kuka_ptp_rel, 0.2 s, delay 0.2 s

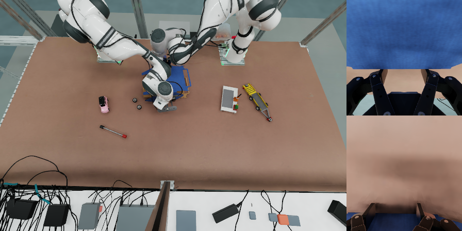R joints 27 51 24 -88 -13 124 43, 425 -30 7, -21 -3 -98, 16 -99 0, 70. L joints -29 35 -42 -108 9 131 -83, 182 -66 110, -26 -5 -96, 16 -99 1, 68. Camera 839 28 932, -32 0 -95, -2 100 1

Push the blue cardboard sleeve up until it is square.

R: PTP_REL {A1 -0.03, A2 -0.29, A3 0.03, A4 0.28, A5 0.16, A6 -0.50, A7 -0.14}
R: GRIP(70.1)
L: PTP_REL {A1 0.01, A2 -0.45, A3 -0.24, A4 0.00, A5 -0.26, A6 -0.34, A7 -0.12}
